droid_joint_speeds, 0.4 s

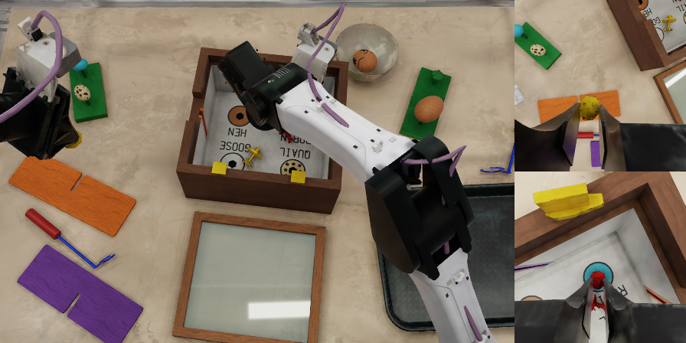R joints 37 135 112 -49 42 63, 462 -73 54, 58 -40 -71, -56 -83 2, 13. L joints 5 81 75 -47 27 32, 349 276 211, 56 -40 -72, -58 -82 0, 22. Camera 0 2 855, 40 0 -92, -1 -100 0

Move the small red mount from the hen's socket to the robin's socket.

[0.00, 0.08, 0.02, -0.02, -0.02, 0.00, 1.00, 0.00, 0.00, 0.00, 0.00, 0.00, 0.00, 0.88]
